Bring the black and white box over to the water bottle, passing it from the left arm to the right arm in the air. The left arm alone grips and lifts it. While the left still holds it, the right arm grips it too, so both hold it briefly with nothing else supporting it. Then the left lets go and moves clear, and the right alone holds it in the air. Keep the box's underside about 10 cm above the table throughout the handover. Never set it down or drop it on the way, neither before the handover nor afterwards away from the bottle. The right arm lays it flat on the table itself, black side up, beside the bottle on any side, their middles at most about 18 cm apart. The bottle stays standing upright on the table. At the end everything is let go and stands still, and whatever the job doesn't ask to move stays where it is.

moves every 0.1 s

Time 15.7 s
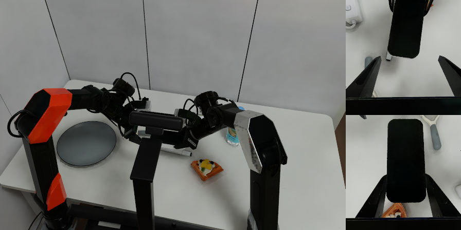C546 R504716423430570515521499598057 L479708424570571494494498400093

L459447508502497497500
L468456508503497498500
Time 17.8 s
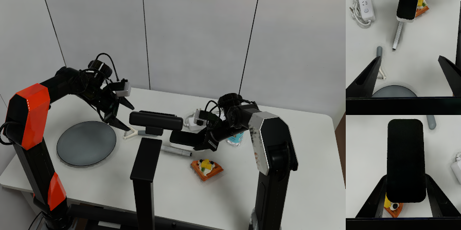C546 R521716422431570517523500597057 L467693426572569498497500400093

R531500496
R540500496500503500490
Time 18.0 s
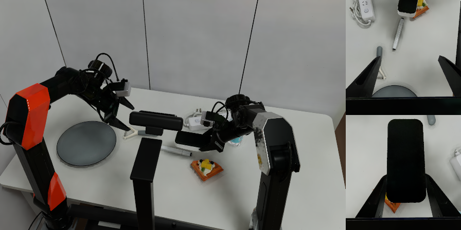C546 R528716421430570517523499597057 L467693426572569498497500400093

R526500498
R526500498499503500490
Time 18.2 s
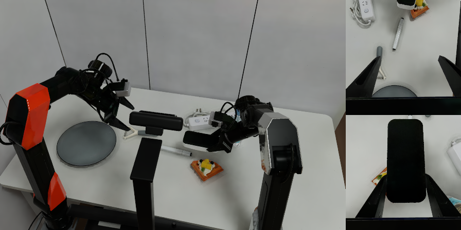C546 R533716420431570518525499597057 L467693426572569498497500400093

R531501496
R540501497499504500490
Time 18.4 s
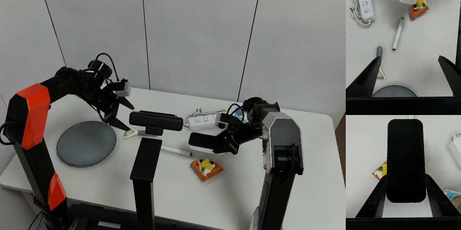C546 R538716419431570518524499597057 L467693426572569498497500400093

R526500500500504500490
R525501499500503501490
